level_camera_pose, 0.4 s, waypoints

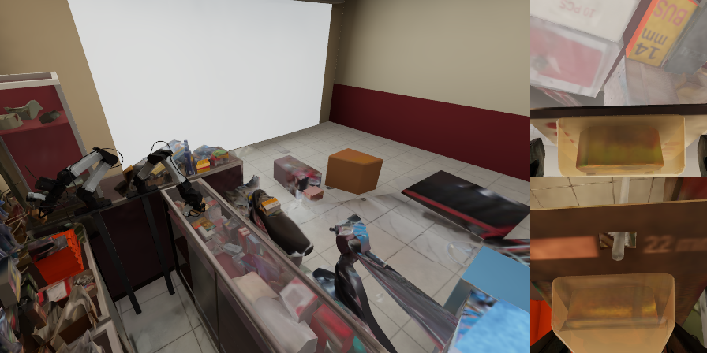R -1259 878 1104, -57 70 -43, -58 4 82, 58. L -471 1069 1400, 21 89 41, -87 -1 49, 97. Camera 1142, 0 50 87, 100 0 0
R185720526443570457442504582058 L382767600521589541413499549097

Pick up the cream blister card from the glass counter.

R182722524440567457444503583018 L382767600521589541413499549075
